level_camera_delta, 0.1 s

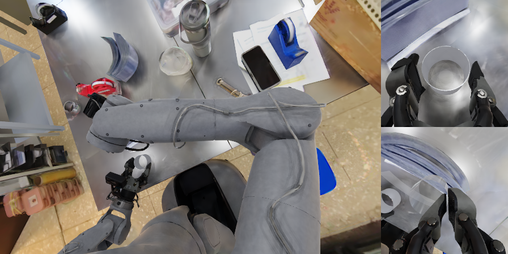R -308 518 80, -37 91 20, 47 0 88, 2. L -345 634 -96, 22 37 90, 97 0 -24, 64. Camera 682, -21 97 7, 98 21 0

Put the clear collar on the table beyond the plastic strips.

R489496535500504500498 L466499492500493500486
